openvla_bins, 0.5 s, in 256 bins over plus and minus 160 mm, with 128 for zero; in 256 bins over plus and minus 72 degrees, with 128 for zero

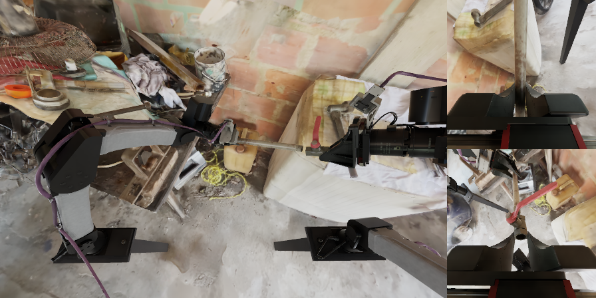R 274 13 441, -70 -5 72, 67 -40 62, 27. L 55 -30 625, 93 24 29, -23 97 -8, 19. Camera 567, 0 -52 -85

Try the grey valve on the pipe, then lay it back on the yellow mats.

198 78 160 126 161 134 0 129 129 127 128 128 128 0
